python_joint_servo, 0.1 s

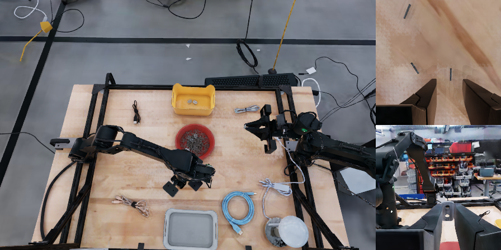R joints -27 23 2 30 -26 6, 52 -201 233, 3 99 12, 100 -2 -1, 9. L joints -11 131 104 -62 -1 28, -96 32 31, 0 0 -100, -77 64 0, 19. Camera -311 7 1015, 43 1 -91, 2 -100 0
right.servo_j([-0.465, 0.405, 0.039, 0.521, -0.456, 0.101])
right.gripper.move(0.009)
left.servo_j([-0.198, 2.284, 1.807, -1.090, -0.011, 0.488])
left.gripper.move(0.019)

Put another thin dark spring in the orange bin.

right.servo_j([-0.469, 0.408, 0.046, 0.527, -0.469, 0.102])
right.gripper.move(0.000)
left.servo_j([-0.201, 2.289, 1.794, -1.071, -0.010, 0.486])
